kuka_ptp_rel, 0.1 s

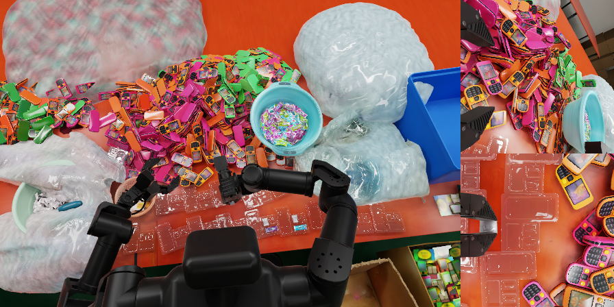R joints -61 -33 86 -105 -144 24 -80, 335 -46 78, 1 -1 -100, 17 -99 1, 21. L joints 12 42 0 -129 10 37 -28, 469 190 178, 70 -48 -53, -68 -67 -30, 94. Camera 28 -31 1261, 40 -2 -92, -10 -99 -2

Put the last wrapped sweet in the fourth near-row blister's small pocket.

R: PTP_REL {A1 0.61, A2 -1.75, A3 2.15, A4 -5.23, A5 1.51, A6 -4.14, A7 -0.69}
R: GRIP(0.0)
L: PTP_REL {A1 -5.48, A2 3.13, A3 -4.83, A4 2.20, A5 -1.45, A6 -0.48, A7 -4.75}
L: GRIP(86.4)
